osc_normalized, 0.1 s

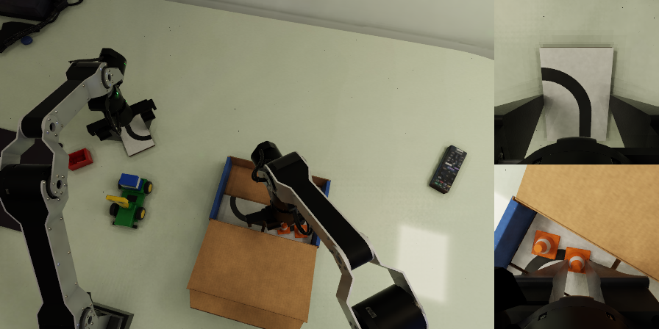R 298 -46 31, -17 -11 -98, -49 87 -1, 19. L 446 389 15, 0 0 -100, -65 76 0, 72. Camera 155 0 771, 34 9 -94, 24 -97 -1

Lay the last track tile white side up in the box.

[-0.001, -0.005, -0.006, 0.000, 0.000, 0.000, 0.29, 0.000, 0.000, 0.000, 0.000, 0.000, 0.000, -0.25]
